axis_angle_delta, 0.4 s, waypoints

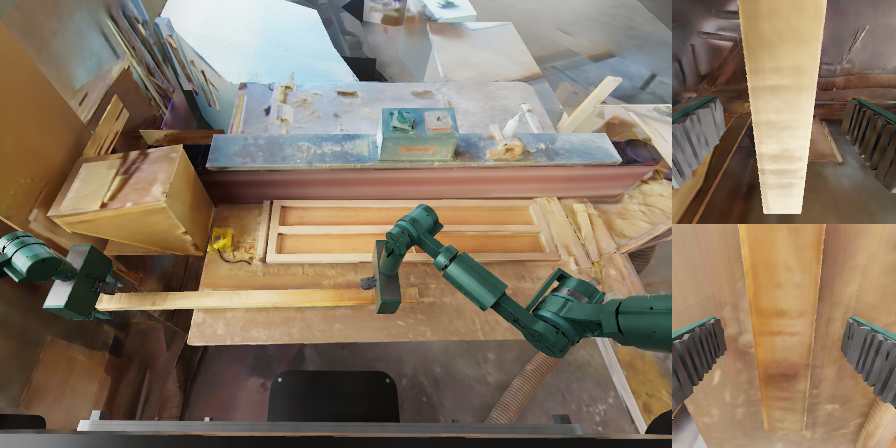R 359 -119 32, 1 0 -100, 100 2 1, 80. L 338 584 33, -1 1 -100, -100 -3 0, 80. Base. Camera 63 -1 852, 53 0 -85, 1 -100 1

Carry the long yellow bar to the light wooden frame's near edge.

right position: 0.0 0.0 -0.6; rotation: -0.02 0.04 1.00 0.3; gripper: 3.1
left position: 0.1 0.1 -0.7; rotation: -0.79 -0.40 -0.47 0.1; gripper: 3.0
base: 0.0 0.0 0.0
